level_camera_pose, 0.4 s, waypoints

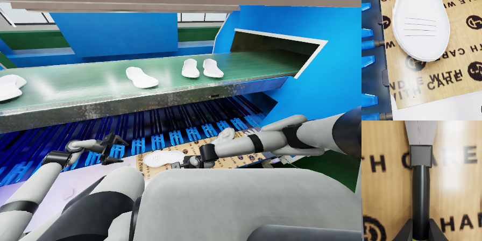R 34 606 185, -28 96 -6, -24 -1 97, 11. L -303 505 252, 79 61 4, 6 -1 -100, 89. Base. Camera 240, 0 72 69, 100 0 0
R508651296472596494476499597011 L424626313579561504506499400089 B500500500

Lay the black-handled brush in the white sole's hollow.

R507649295471596493475499597000 L424626313579561504506499400090
